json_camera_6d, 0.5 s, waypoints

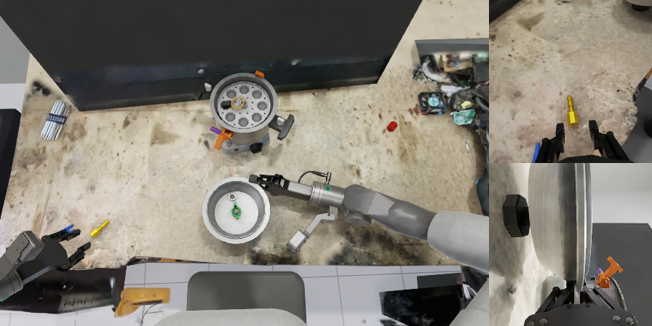R 18 39 820, -97 -24 9, 0 -35 -94, 5. L -373 176 791, 56 -33 76, 69 69 -21, 33. Camera 849, 0 -34 -94
{"right": {"position": [0.018, 0.039, 0.820], "rotation": [-0.255, 0.907, -0.336, -0.003, -0.348, -0.937], "gripper": 0.005}, "left": {"position": [-0.373, 0.176, 0.791], "rotation": [0.452, -0.641, -0.620, 0.691, 0.691, -0.211], "gripper": 0.033}}

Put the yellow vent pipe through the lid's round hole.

{"right": {"position": [0.018, 0.039, 0.820], "rotation": [-0.255, 0.907, -0.336, -0.003, -0.349, -0.937], "gripper": 0.000}, "left": {"position": [-0.378, 0.181, 0.801], "rotation": [0.399, -0.690, -0.605, 0.742, 0.630, -0.230], "gripper": 0.032}}
